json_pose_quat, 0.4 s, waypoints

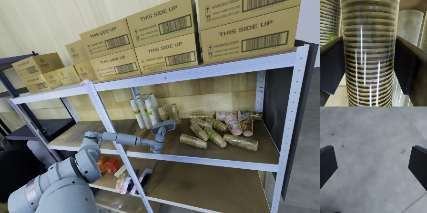R 563 -421 -286, 57 -2 -82, 0 -100 3, 88. L 628 807 76, 66 71 -23, -75 65 -14, 45. Base. Head 54 32. Camera 145 33 613, 47 78 -41, 77 -59 -24
{"right": {"position": [0.563, -0.421, -0.286], "rotation": [0.013, 0.954, 0.004, 0.300], "gripper": 0.088}, "left": {"position": [0.628, 0.807, 0.076], "rotation": [0.584, -0.363, 0.696, 0.206], "gripper": 0.045}, "base": [0.000, 0.000, 0.000], "head": [0.951, 0.559]}

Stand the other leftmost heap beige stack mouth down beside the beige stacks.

{"right": {"position": [0.563, -0.420, -0.286], "rotation": [0.012, 0.954, 0.004, 0.301]}, "left": {"position": [0.625, 0.823, 0.072], "rotation": [0.599, -0.293, 0.707, 0.235], "gripper": 0.042}, "base": [0.000, 0.000, 0.001], "head": [0.949, 0.559]}
